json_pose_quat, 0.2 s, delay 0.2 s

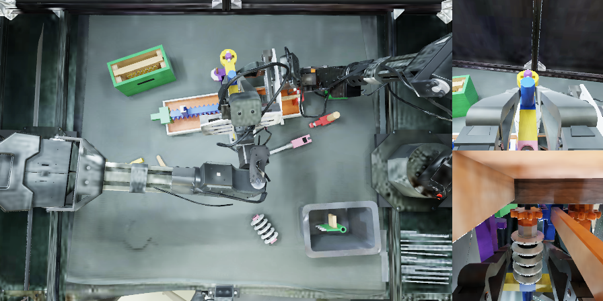R 184 -15 92, -12 99 2, -99 -12 0, 40. L 178 -15 176, 95 16 -26, 16 -99 1, 16. Camera -5 -7 717, 7 1 -100, 1 -100 0
{"right": {"position": [0.184, -0.015, 0.092], "rotation": [0.473, -0.523, 0.464, 0.536], "gripper": 0.040}, "left": {"position": [0.178, -0.015, 0.176], "rotation": [0.048, -0.791, -0.067, -0.606], "gripper": 0.016}}

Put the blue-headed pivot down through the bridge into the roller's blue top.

{"right": {"position": [0.185, -0.015, 0.092], "gripper": 0.054}, "left": {"position": [0.178, -0.015, 0.175], "rotation": [0.047, -0.790, -0.067, -0.607], "gripper": 0.030}}
